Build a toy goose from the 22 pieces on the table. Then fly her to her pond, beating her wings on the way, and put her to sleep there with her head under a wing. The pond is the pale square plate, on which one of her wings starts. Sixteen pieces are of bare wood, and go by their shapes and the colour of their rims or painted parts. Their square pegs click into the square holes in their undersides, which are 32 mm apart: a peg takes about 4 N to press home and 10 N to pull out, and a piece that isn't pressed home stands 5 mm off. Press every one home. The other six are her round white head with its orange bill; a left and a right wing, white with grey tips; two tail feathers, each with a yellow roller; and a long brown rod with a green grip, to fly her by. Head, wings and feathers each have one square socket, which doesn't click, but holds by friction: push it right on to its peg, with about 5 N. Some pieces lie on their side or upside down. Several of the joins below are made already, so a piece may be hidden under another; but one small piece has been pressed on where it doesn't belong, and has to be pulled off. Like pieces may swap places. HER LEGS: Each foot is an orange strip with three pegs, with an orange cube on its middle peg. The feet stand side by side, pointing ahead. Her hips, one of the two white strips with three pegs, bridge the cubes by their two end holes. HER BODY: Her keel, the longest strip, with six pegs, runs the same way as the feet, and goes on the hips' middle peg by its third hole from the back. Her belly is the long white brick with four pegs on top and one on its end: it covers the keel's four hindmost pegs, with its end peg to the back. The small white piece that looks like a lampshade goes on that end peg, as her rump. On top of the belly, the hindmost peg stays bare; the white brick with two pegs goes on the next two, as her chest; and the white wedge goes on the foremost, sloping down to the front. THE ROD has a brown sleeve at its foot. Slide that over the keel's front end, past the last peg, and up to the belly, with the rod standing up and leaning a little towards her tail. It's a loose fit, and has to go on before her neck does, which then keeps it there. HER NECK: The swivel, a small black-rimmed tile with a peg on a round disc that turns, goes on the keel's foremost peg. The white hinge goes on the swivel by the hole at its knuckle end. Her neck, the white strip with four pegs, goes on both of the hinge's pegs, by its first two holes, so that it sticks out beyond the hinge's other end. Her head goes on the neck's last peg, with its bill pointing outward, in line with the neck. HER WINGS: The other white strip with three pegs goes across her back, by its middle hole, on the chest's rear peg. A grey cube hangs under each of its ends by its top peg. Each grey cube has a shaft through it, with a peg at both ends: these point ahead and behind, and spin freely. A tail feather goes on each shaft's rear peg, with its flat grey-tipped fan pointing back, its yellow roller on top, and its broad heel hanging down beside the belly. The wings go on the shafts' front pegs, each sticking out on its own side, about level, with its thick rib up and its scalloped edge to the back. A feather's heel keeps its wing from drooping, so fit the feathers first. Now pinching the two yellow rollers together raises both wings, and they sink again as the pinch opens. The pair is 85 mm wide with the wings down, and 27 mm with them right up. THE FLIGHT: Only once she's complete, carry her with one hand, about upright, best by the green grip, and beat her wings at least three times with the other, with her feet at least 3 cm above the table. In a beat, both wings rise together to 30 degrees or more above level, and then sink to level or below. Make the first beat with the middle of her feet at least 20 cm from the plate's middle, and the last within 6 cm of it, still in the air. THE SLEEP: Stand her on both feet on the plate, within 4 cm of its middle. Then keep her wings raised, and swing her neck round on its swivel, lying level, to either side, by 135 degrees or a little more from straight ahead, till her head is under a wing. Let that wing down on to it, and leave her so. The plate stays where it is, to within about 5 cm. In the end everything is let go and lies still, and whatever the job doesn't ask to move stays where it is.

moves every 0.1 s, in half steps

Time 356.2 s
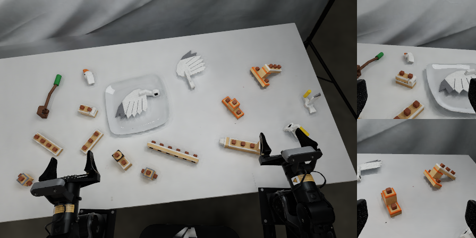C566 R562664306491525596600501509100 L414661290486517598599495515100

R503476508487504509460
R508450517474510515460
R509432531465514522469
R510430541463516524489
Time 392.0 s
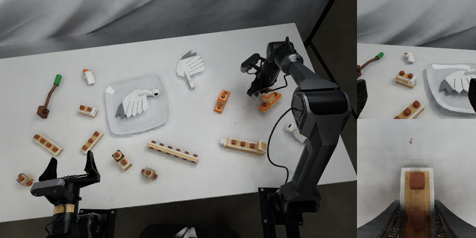C566 R563698360501600501576499565031 L414661290486517598599496515100

R447424502519478526490
R438434501523474531490
R432448493522472535490
R429458488522472535490
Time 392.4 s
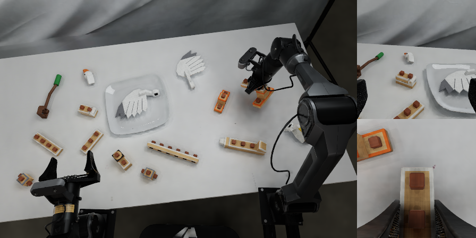C566 R553689360484598510566503575031 L414661290486517598599496515100

R427460486526472535490
R429460486528472535490
R431460485533474534490
R433460483533476534490
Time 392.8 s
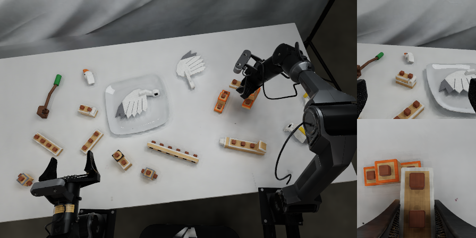C566 R543685356464591518553504585031 L414661290486517598599496515100

R444476476529482529490
R457492471524488525490
R467502470520492520490
R480500482515496514490
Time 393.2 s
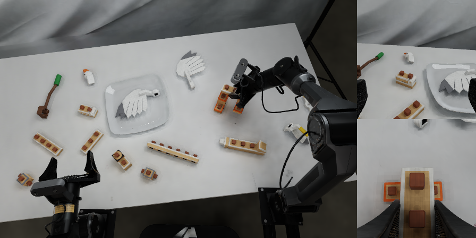C566 R536686351451584524546501589031 L414661290486517598599496515100

R489500491511498509490
R496502498508500505490
R498506498
R498508498
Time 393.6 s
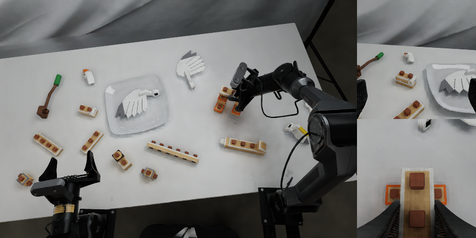C566 R535688350449582527546499589031 L414661290486517598599496515100

R498510498
R498514496
R498514496
R498512496
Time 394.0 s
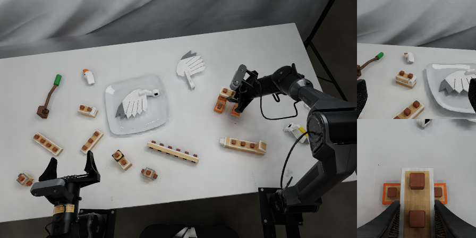C566 R535690350449582528546499589031 L414661290486517598599496515100

R498504496
hold
R498498496
R498498496
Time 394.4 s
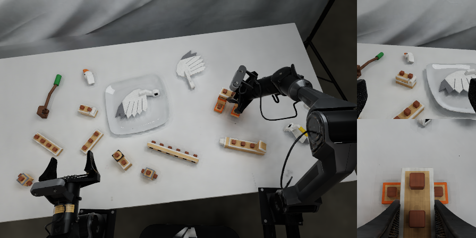C566 R535691350449582528546499589031 L414661290486517598599496515100

R498496498
R498496498
R500496500
hold
